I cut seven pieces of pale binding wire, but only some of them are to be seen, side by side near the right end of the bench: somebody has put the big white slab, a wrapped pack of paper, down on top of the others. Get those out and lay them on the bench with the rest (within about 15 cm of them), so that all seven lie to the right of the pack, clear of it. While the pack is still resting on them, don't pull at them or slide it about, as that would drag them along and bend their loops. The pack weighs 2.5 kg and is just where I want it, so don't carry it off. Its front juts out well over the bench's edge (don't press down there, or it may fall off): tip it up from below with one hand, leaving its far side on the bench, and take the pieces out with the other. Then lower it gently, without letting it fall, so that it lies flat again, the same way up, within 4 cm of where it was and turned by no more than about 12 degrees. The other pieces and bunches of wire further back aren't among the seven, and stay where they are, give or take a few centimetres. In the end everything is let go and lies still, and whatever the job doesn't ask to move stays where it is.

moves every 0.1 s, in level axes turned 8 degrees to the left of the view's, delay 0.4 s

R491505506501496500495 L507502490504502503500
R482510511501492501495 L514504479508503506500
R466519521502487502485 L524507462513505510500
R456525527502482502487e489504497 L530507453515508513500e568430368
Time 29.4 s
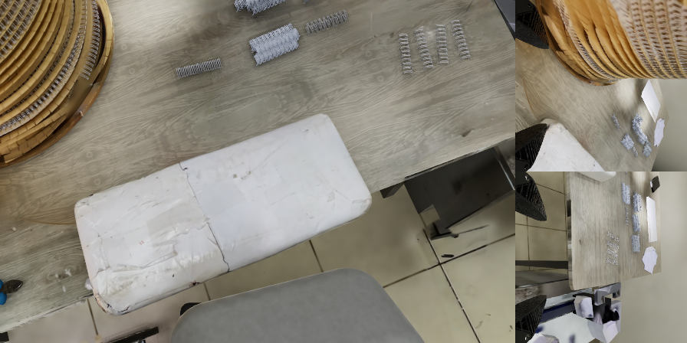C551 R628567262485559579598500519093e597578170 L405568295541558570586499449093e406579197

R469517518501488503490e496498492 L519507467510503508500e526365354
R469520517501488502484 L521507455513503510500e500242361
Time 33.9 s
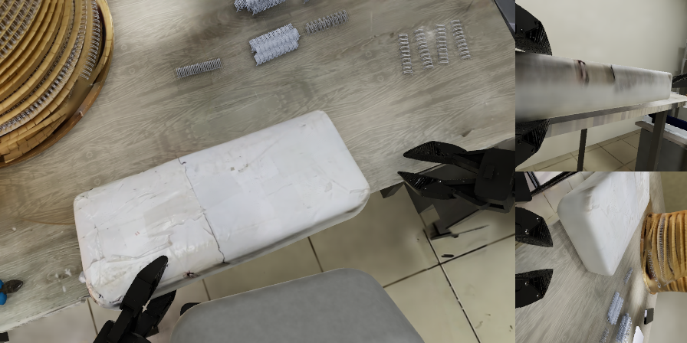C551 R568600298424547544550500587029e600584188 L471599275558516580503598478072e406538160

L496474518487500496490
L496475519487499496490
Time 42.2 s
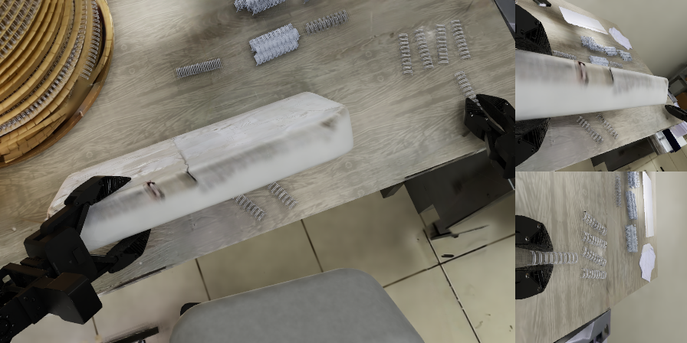C551 R609612327486547587599499516016e593588191 L466579295563553557517562423072e387541180

hold
hold
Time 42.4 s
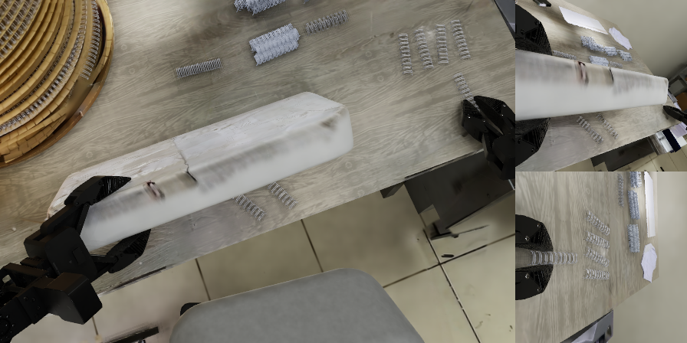C551 R609613327486547587599500516023e592588191 L466579295563553557517562423072e387541180

hold
R499488497
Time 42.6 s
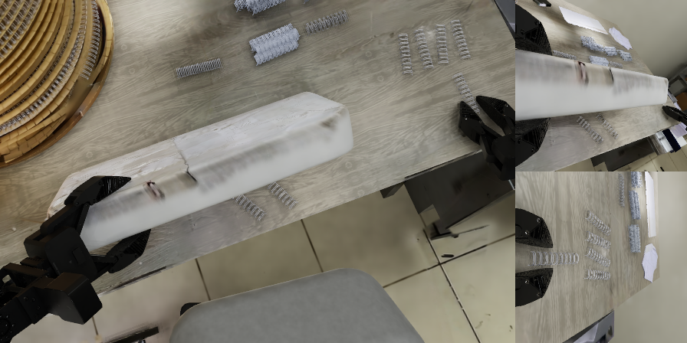C551 R609614327486547587599500516027e592588191 L466579295563553557517562423072e387541180

R498477494
R476478482501491500500
R454486471501483500500
R441499463499480500500
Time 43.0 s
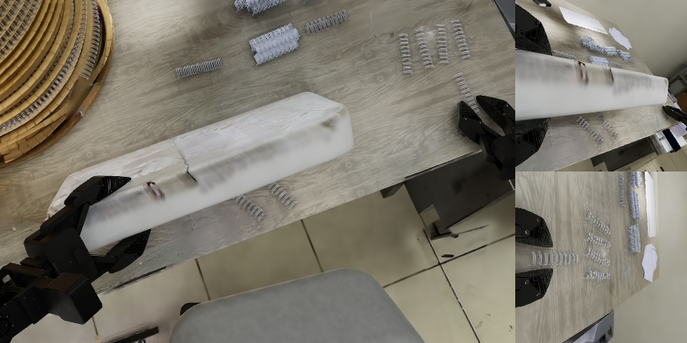C551 R609612326486548587599500516028e592588191 L466579295563553557517562423072e387541180

R437502462499479500500
R434504462499480500500
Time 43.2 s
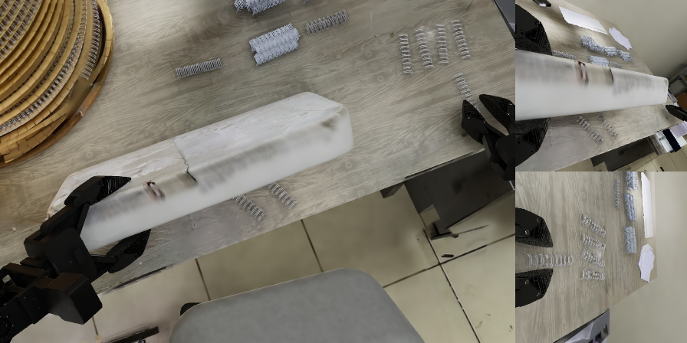C551 R605606324482546587598499520028e593587188 L466579295563553557517562423072e387541180

R433505463499481500500
R431504467499485500500
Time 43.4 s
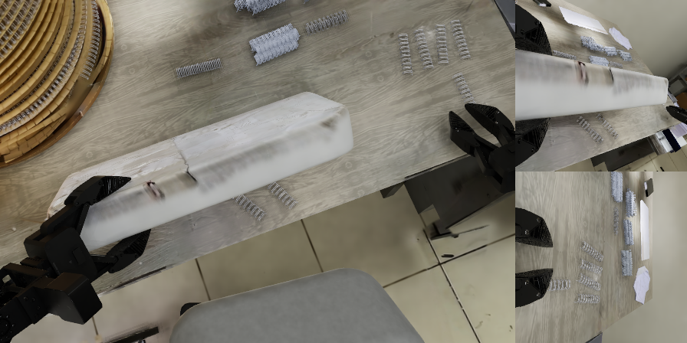C551 R594605317470546584594499534028e594585182 L466579295563553557517562423072e387541180

R429504472499489500500e485499482
R426503477499494500500e478503485
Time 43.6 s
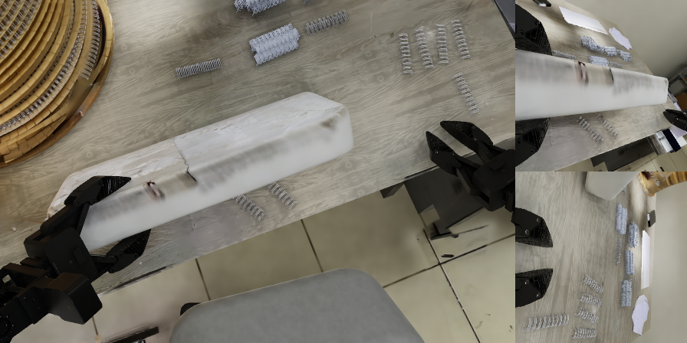C551 R581606310459546578588499547028e595583176 L466579295563553557517562423072e387541180

R424501480
R426499481
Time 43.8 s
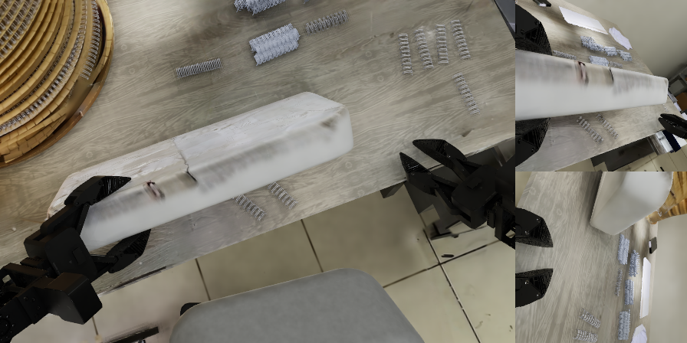C551 R567606304451547573583499556028e594581172 L466579295563553557517562423072e387541180

R429500482
R447500486
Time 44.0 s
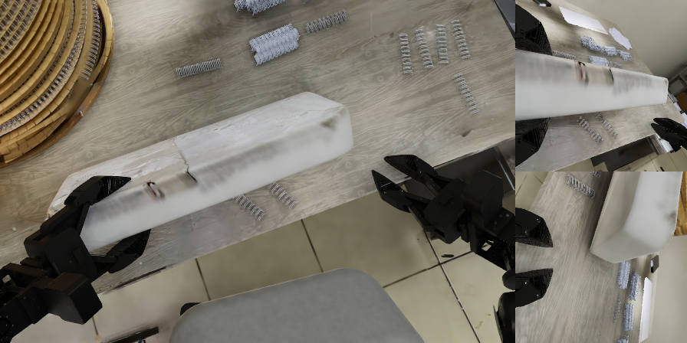C551 R554607299448548571580498559028e590581169 L466579295563553557517562423072e387541180

R463500490
R483500496
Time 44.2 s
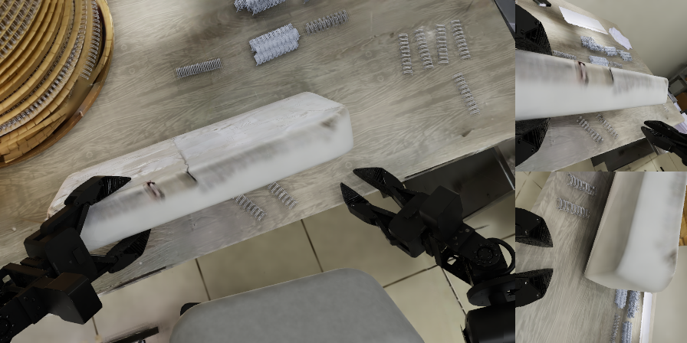C551 R540607296448548571580498559028e587582168 L466579295563553557517562423072e387541180

R493499498
hold
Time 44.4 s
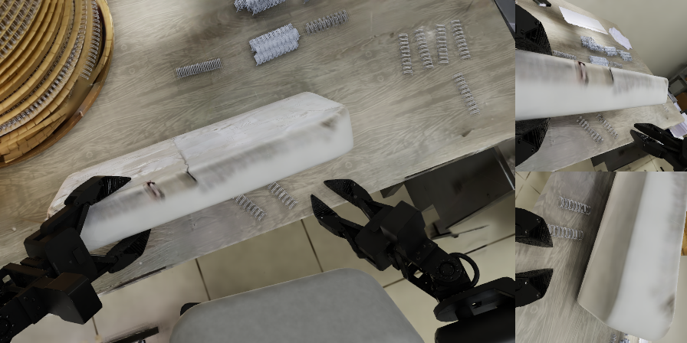C551 R528607293447547571580499560028e584583167 L466579295563553557517562423072e387541180

hold
hold
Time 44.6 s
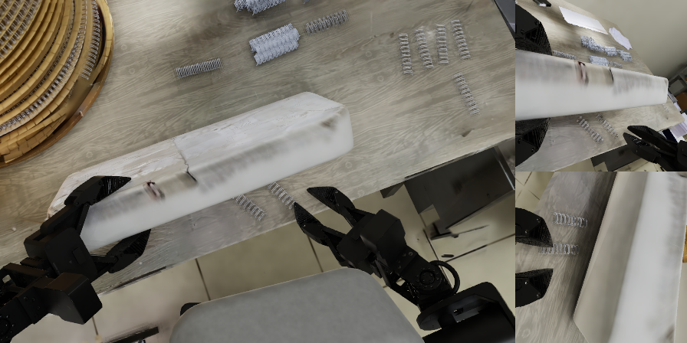C551 R524608292447547570580500561028e583583167 L466579295563553557517562423072e387541180

hold
R496506502
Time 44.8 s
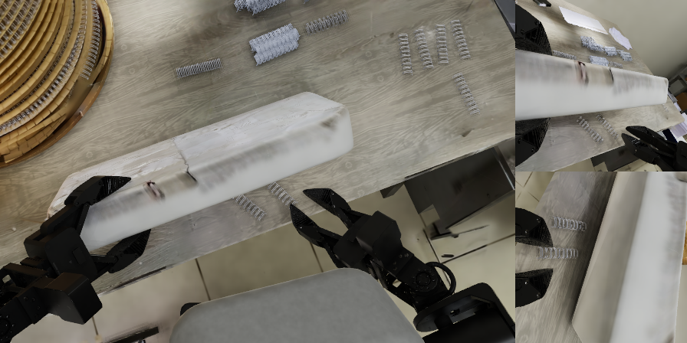C551 R524607292447547570580500561028e583583167 L466579295563553557517562423072e387541180

R492512504501499500500
R489516505
R489517506499498500500
R490511507
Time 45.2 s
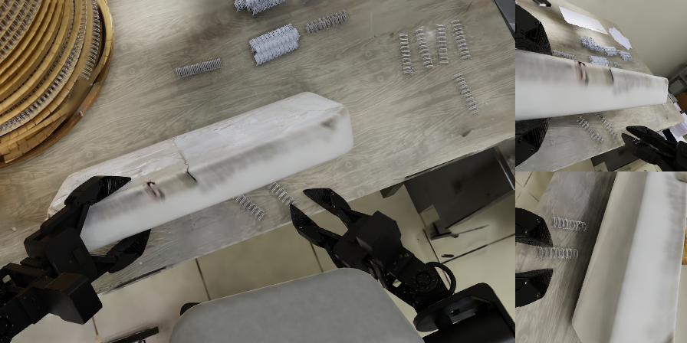C551 R524608293447547571580499560028e583583167 L466579295563553557517562423072e387541180

R491506509
R494503505500500501481
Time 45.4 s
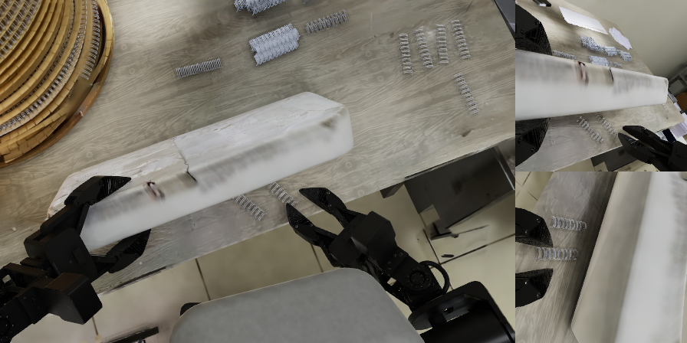C551 R522611294446547570579499561028e583584168 L466579295563553557517562423072e387541180

R498501502500500500481
R500501500500500500485
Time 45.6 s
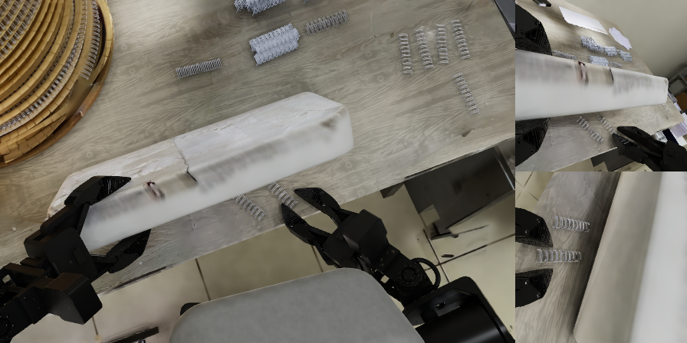C551 R520613295446547569578499562028e582585170 L466579295563553557517562423072e387541180

R500501499500500500493
R500502499500500500493
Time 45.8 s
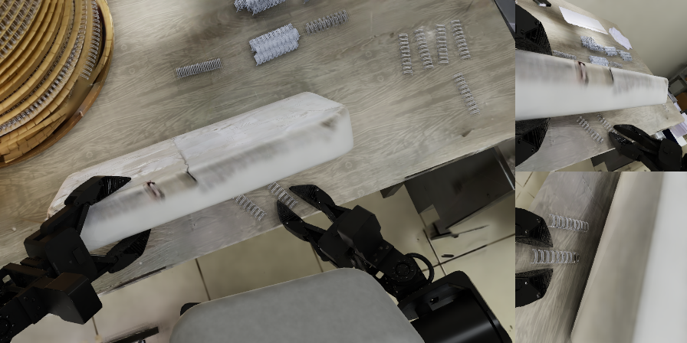C551 R519614296445547569578499562024e582586172 L466579295563553557517562423072e387541180

R500502499500500500493
hold
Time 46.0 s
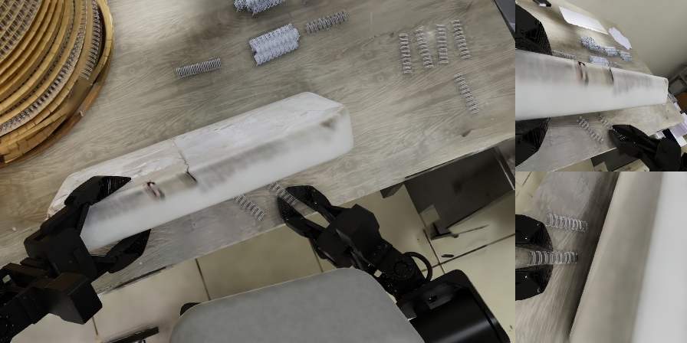C551 R519614296445547569578499562017e582586172 L466579295563553557517562423072e387541180

hold
hold
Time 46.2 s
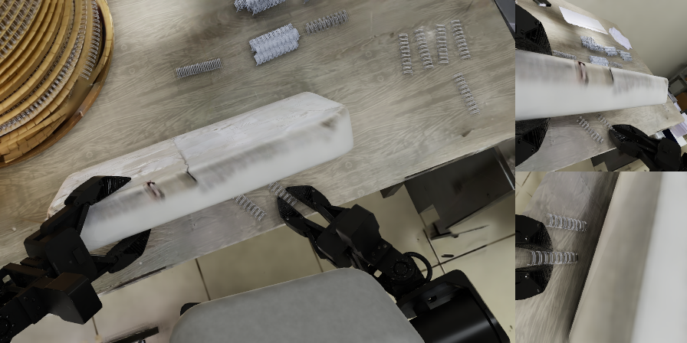C551 R519614296445547570578499562017e581586172 L466579295563553557517562423072e387541180

R510495502
R519488504
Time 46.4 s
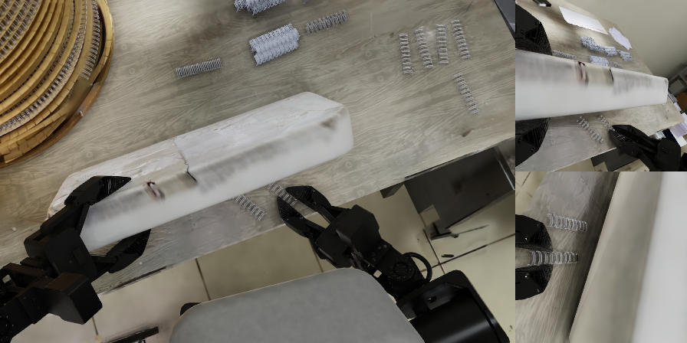C551 R519614296445546570578499562017e581586172 L466579295563553557517562423072e387541180

R542487510
R558489515
R574495519
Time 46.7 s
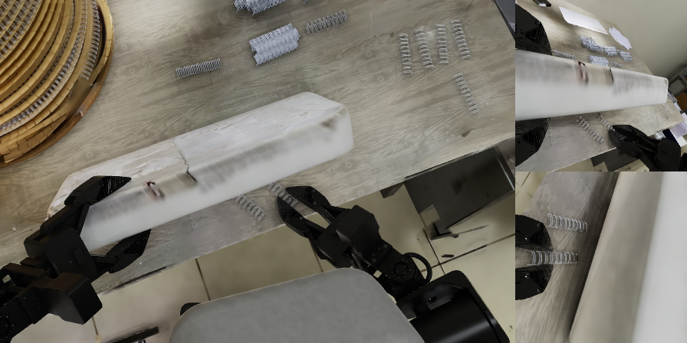C551 R520614296445547569578500562017e582586172 L466579295563553557517562423072e387541180

R576495519
R577494522501504499490
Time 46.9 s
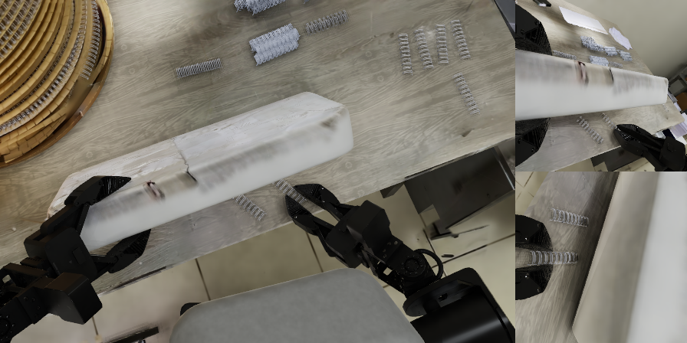C551 R526611297444546569578501563017e584585172 L466579295563553557517562423072e387541180

R575494524501507499490
R572495528501514499490
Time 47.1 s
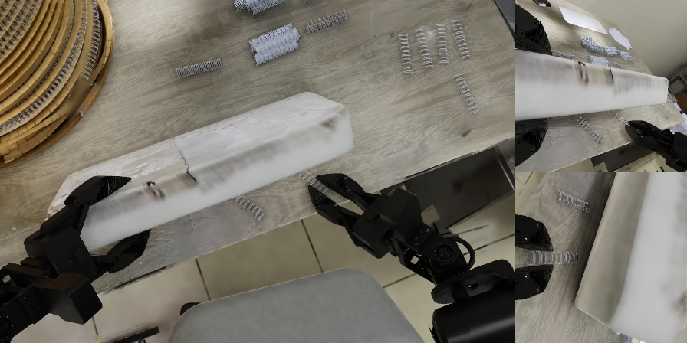C551 R539610300444547568578501563017e588584173 L466579295563553557517562423072e387541180

R571494532501520499490
R565494534501524501490e483516523
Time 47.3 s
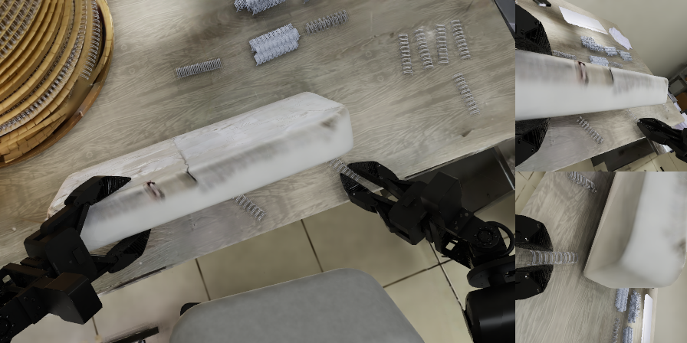C551 R554610304445547569579500562016e592584175 L466579295563553557517562423072e387541180

R563494535501526501490e480517528
R548499530501522501490
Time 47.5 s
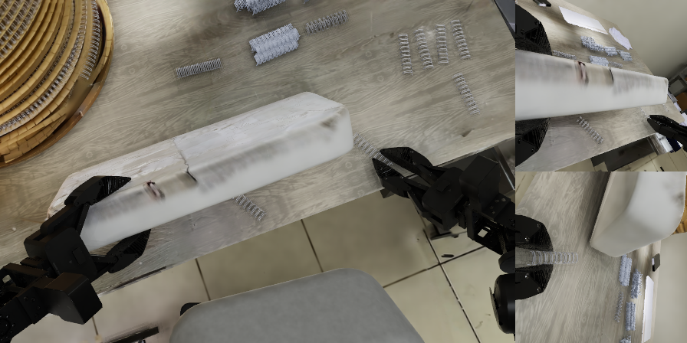C551 R569609309452547574584499554016e593584177 L466579295563553557517562423072e387541180

R537504524502516500490
R517511513501508500490
